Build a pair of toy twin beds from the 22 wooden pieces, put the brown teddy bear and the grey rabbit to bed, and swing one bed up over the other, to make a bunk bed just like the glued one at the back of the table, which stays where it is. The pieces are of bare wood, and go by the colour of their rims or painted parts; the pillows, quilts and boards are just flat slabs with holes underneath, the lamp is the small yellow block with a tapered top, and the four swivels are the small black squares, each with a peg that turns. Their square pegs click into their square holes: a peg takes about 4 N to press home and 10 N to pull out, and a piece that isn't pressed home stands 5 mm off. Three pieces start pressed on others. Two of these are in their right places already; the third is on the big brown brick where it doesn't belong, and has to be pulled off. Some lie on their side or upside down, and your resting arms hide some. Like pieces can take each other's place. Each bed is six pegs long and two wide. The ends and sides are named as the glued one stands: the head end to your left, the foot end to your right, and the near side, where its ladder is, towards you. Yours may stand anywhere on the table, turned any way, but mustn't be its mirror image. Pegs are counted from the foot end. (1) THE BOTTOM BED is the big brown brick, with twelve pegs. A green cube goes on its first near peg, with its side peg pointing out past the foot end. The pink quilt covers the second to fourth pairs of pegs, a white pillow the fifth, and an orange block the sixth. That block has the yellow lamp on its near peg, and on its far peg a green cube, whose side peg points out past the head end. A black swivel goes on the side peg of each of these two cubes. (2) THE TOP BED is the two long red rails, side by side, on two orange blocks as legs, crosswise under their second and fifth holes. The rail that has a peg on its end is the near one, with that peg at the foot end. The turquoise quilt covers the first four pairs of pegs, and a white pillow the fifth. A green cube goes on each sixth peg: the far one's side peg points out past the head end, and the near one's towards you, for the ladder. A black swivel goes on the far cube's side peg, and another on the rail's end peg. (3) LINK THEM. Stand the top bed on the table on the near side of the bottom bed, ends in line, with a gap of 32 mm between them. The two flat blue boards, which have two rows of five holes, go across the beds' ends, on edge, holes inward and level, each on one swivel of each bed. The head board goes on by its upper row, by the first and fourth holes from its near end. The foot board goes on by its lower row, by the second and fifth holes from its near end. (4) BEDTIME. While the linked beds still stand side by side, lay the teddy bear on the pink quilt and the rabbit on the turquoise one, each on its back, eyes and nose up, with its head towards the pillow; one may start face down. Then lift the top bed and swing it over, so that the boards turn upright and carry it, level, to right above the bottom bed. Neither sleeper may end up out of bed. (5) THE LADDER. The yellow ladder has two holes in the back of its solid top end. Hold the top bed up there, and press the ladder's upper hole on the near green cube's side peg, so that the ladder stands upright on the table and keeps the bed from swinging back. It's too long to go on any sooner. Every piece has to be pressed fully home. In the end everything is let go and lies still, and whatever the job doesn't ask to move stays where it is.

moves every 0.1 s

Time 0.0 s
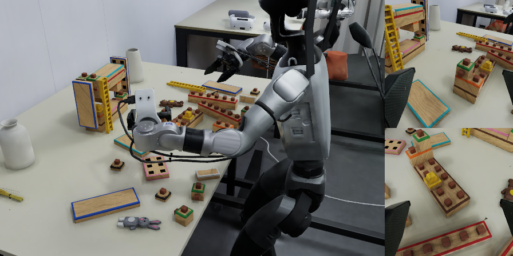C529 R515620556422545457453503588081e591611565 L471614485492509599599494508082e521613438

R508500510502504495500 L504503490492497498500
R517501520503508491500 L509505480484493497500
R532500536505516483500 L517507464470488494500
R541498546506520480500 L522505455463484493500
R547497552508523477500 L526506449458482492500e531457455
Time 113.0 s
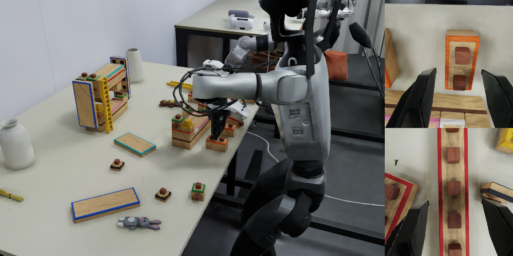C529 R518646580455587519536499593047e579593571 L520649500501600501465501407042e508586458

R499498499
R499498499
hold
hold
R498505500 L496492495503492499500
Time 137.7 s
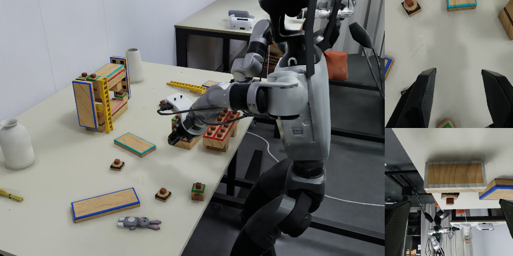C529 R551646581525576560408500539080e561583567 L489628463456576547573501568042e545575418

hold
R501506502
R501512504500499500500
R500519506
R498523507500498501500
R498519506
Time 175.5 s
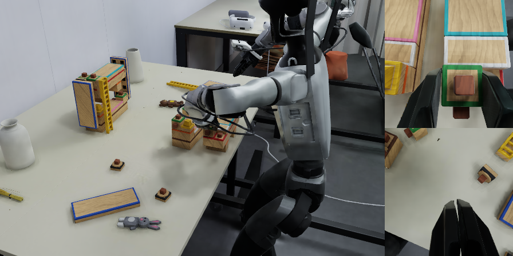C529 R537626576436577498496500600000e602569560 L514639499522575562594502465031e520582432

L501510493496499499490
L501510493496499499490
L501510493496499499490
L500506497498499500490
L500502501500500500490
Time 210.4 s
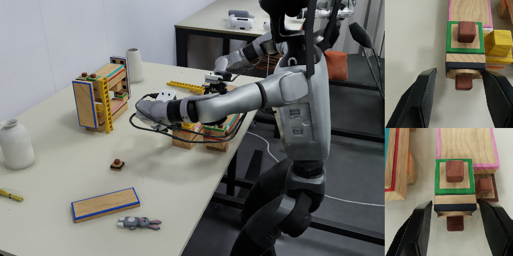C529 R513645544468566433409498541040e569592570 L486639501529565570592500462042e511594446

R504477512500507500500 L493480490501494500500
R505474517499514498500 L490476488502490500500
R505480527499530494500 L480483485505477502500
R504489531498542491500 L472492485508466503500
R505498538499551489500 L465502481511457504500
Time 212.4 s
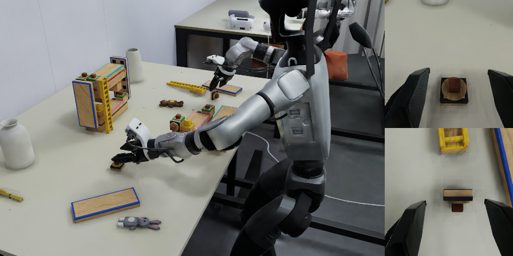C529 R522646591464587534569500572052e578607568 L444646475409534523524500597054e518606438

R503500502 L501502498
L501502499
L501502499
L500501499
hold
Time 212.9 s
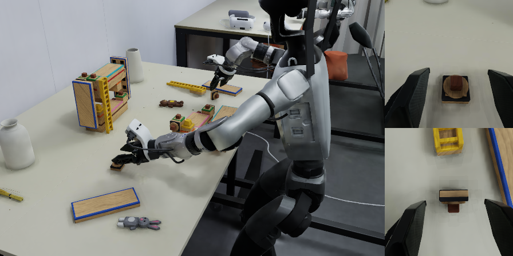C529 R522646592465587535570499572052e578608568 L444647474409535522524500597054e518606438

hold
hold
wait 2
R499507501 L497506500
R498513502 L495512501
R498521505 L491518501500499501500
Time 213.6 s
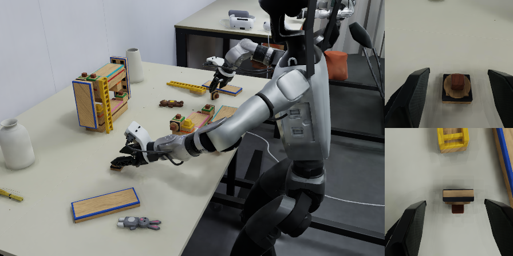C529 R522648591464587533569501572052e578609567 L443649474409535522524500597054e518608440

R498526507e492515492 L489521501
R499522507e492514492 L489517499
R501515507502501498500 L491512496
R502506508503501498500 L494507497
R501505504 L497504498
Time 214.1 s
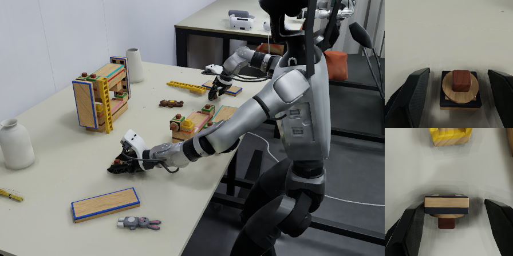C529 R521656592466588534570500571052e576613565 L440655475408534521523500597054e517614447

R500502503 L499502499
R500501502 L500501502
R499501501501499500460 L501502503500500500460
R500500501501499500460 L501502503500500499460
R500501501501499499461 L501501502500500500461
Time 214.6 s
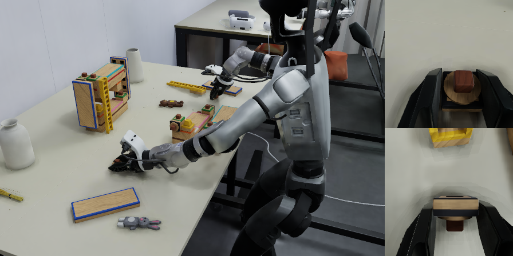C529 R521656593465588534570500572031e576613565 L439656475408534521523500597031e517614447

R501500501501500499469 L501501502500501500470
R501501501501500499469 L500501501500501500470
R501500500501500500469 L501501501500501500470
hold
hold
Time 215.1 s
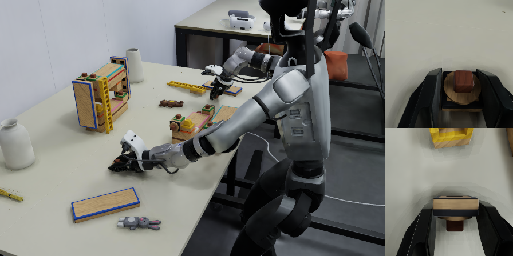C529 R521656593465587535570499572031e576613565 L439656475408533521523500597031e517614447

hold
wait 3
R500495500 L501494500
R500489500 L501488500501500499490
R502484490499489500490 L517481503512501496490
R503480482499479501490 L531477509523502494490
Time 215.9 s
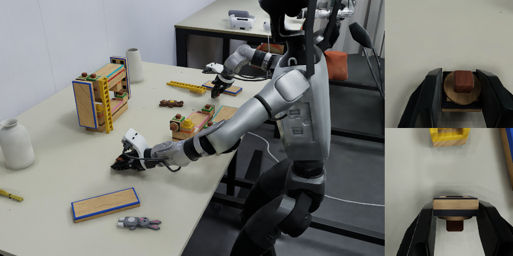C529 R522653592465587534565497576031e577612566 L443653474410536524523494597031e519611441

R507486468499465501490e521490506 L553477515539503489490e527495454
R509492457499457501490e526488505 L566476522550504486490e536502457
R513495455501452500490 L571471522555503486490
R513493458502452501490 L564457523557501490490
R512497453501450501490 L567463519557502488490
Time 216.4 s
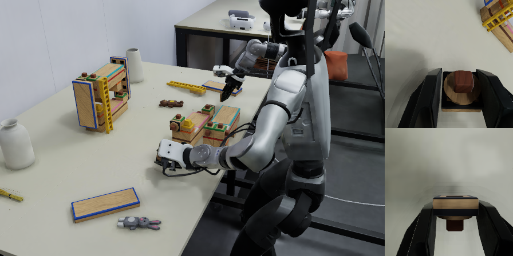C529 R528650575453588504506499600031e588604568 L476650479420533550513428568031e537612424

R512497452500449501490 L567464515556502488490
R512496452500449501490 L561460514553501491490
R514497453500449501490 L557459513549501493490
R516498454500449501490 L541470514534502496490
R517499455500449500490 L527479514520503499490
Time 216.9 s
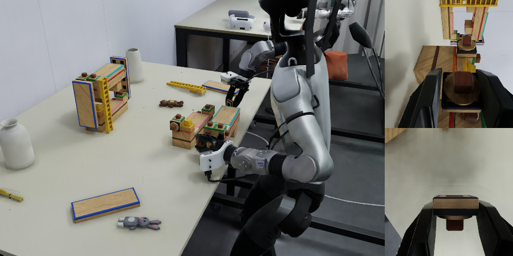C529 R533648554462587469435499576031e592594570 L501639486423506563497400505031e568621424

R516499456501452500490 L512487510508502502490e518506511
R516500458501455499490 L509494505504501501490e518505511
R511502468501470499490 L505497501
R507504478501483498490 L503500499
R504504490501494498490 L503500500
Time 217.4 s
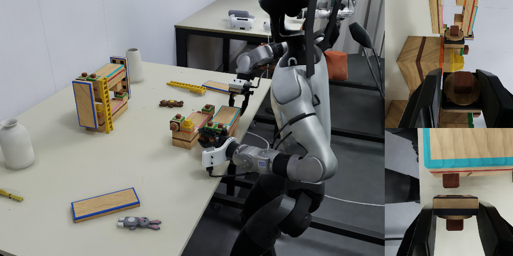C529 R536648538481587455407498536031e588596570 L503637488424501565499400500031e572623427

R502502497 L503500499e507501504
R502502501 L502499500e507501504
L501498500
hold
hold
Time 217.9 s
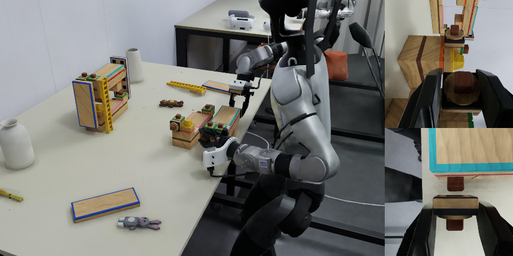C529 R537648538482588455406498535031e587596570 L503637488424501565499400500031e574624429

hold
Le511505511
Le519510522
Le522512531
L501502500e518511532
L501503500
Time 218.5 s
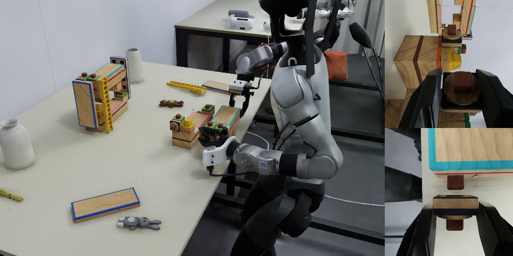C529 R537648538482588455406499535031e587596570 L503636488424499565500400499031e579627436

L501503499
L501503499
hold
hold
hold
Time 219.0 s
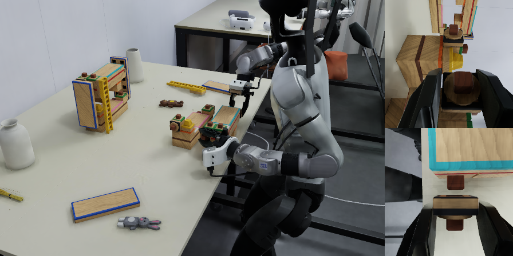C529 R537648538482588455406499535031e587596570 L503636488424500565499400499031e581628439

hold
hold
hold
hold
hold
R500500499499499500490 L500501501
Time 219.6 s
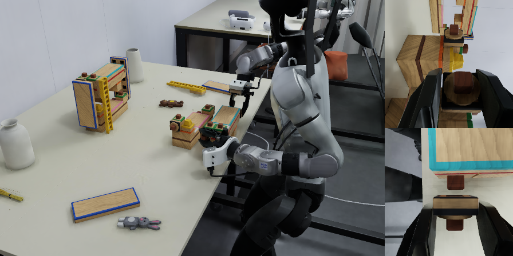C529 R537648538482588455406499535031e587596570 L503636488424500565499400499031e581628440

R499500499 L501502501500499499490
R499500499500498499490 L501503501500498499490
R499499499 L502503502
L501501502
Le503501505
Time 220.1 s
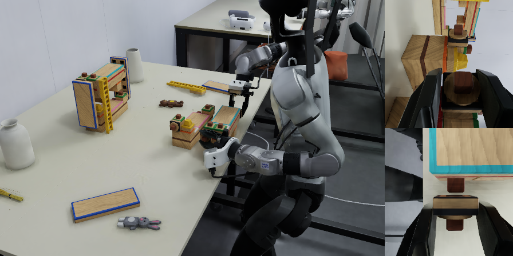C529 R536648538484588455406500534031e586597570 L503638488423502564498400500031e582628441

Le502501505
hold
hold
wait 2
R499500499 L501499502499500501490
R498500498 L501499503499501502490
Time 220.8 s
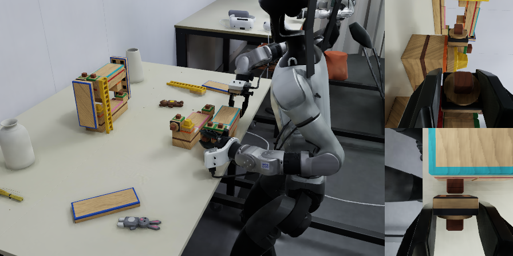C529 R536648537484588455406500533031e586597570 L504638488423502563498400500031e582628442

R498500497 L501498503
R499500497 L502497504
R499500497 L502498504
R498500496 L502498505
R498500497 L502498504e503501507
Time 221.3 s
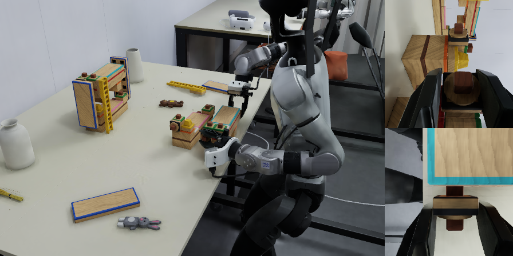C529 R536648536484588454406501533031e585598570 L504638489422502563499400501031e583628443

L502498504e503501507
L502498503
L502498504
L502498504
L502498503
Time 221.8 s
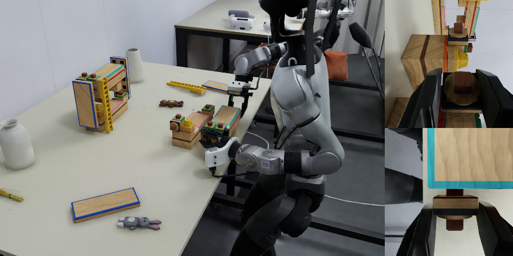C529 R536648536484588455406501533031e585598570 L504638489422501563499400501031e583628444

L502498503
L501498502
L501499502
L501499502
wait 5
L500498501501501500490
L500498502
hold
hold
L500499502
L501499502
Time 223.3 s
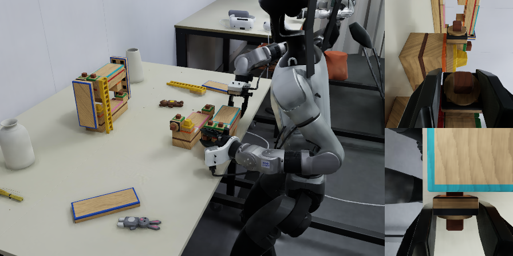C529 R536648536484588455406500533031e585598570 L504637489423501564499400501031e583628444

L501499503
L501500502
L501500502
L501500502e502501507
L501501502e502501506
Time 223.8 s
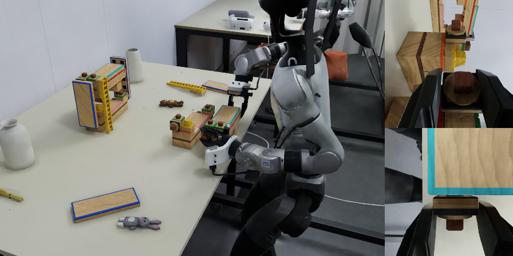C529 R536648536484588455406500533031e585598570 L504637490422500563499400499031e583629445

hold
hold
hold
hold
L500500499
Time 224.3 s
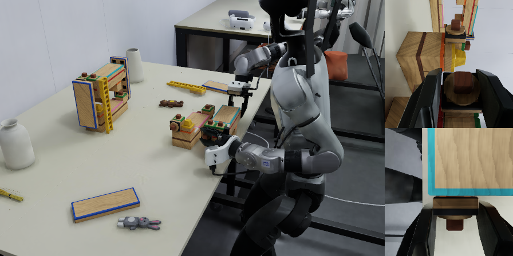C529 R536648536484588455406500533031e585598570 L504637490423500563499400500031e583629446

L500500497
L499500496
L498499495501499500490
L498499496
L496499495
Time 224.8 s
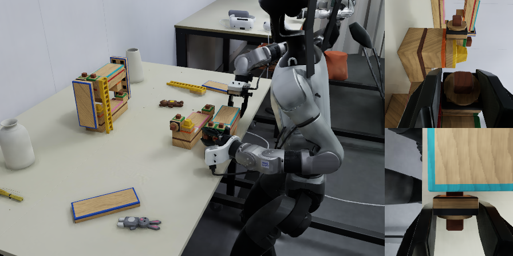C529 R535648536484588454406500533031e585598570 L505637490425501566499400501031e583629445

L496500496501498500490
L496500497
L497500497
L497500497
L497500497
L497500496
L498500496
L498500497
L498500497
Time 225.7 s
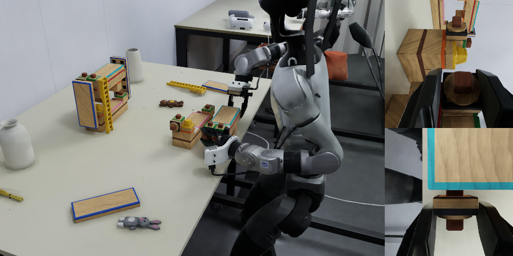C529 R536648536484588455406500533031e585598570 L504637490424501565499400501031e583629445

L498500497
L499500498
L499500498
hold
R499499494499499501490 L503499505501501500490
R497498488498498501490 L507499512
